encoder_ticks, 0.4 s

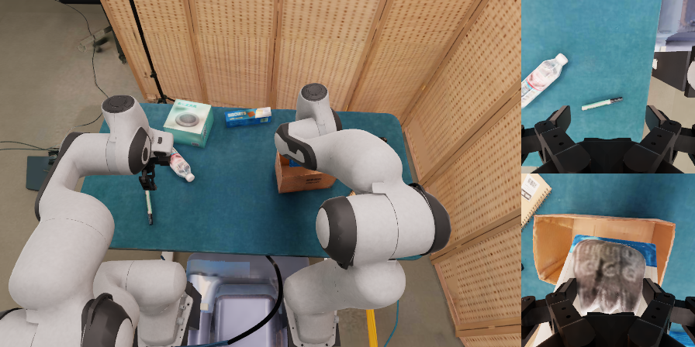R joints 19 -9 -16 -141 -13 139 137, 494 -240 240, 15 -9 -98, -17 98 -12, 74. L joints 1 -41 0 -154 1 113 45, 331 258 311, 0 2 -100, -100 -2 0, 85. Camera -153 -44 1174, 49 -3 -87, -1 -100 3
2268,1940,1863,445,1897,3631,3610,74,2059,1587,2046,299,2056,3338,2557,85

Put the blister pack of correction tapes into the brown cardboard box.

2252,1904,1848,400,1872,3687,3588,34,2059,1587,2046,299,2056,3338,2557,85
